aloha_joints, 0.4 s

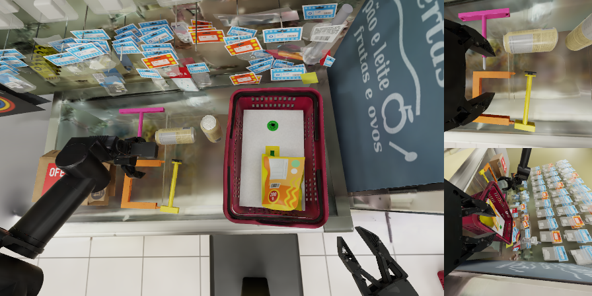R joints 77 -37 -10 -125 -25 -41 10, 216 -240 263, 89 45 -13, 44 -89 -6, 47. L joints -59 59 -81 -80 -6 18 -63, 460 402 62, 1 0 -100, -100 4 -1, 98. Camera 296 -6 882, 24 12 -96, -1 -99 -13
[-1.033, 1.036, -1.406, -1.393, -0.103, 0.314, -1.100, 0.95, 1.351, -0.649, -0.173, -2.175, -0.431, -0.716, 0.170, 0.46]

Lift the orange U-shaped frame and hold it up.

[-1.008, 0.973, -1.421, -1.290, -0.108, 0.273, -1.068, 0.47, 1.351, -0.649, -0.173, -2.175, -0.431, -0.716, 0.170, 0.46]
